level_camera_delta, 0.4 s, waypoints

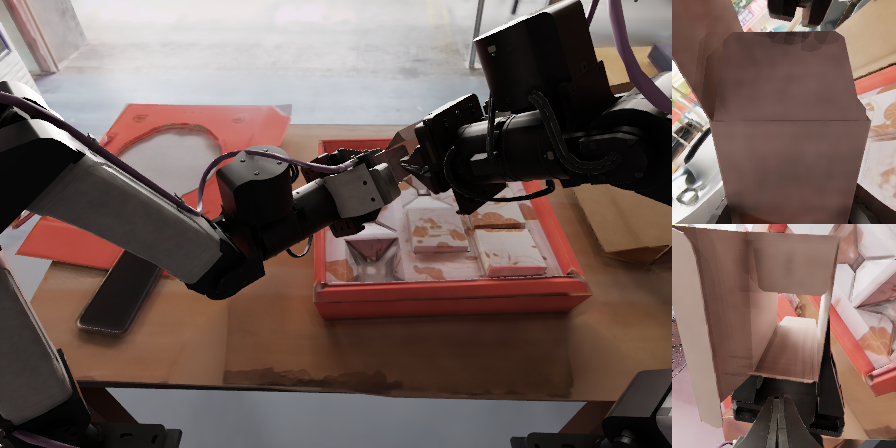R 76 322 398, -52 59 62, 38 81 -45, 0. L 47 383 455, 79 3 62, 43 70 -57, 43. Camera 579, -2 73 69, 100 3 0

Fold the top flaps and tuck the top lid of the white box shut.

R500515521500503500500 L500500500500500500495
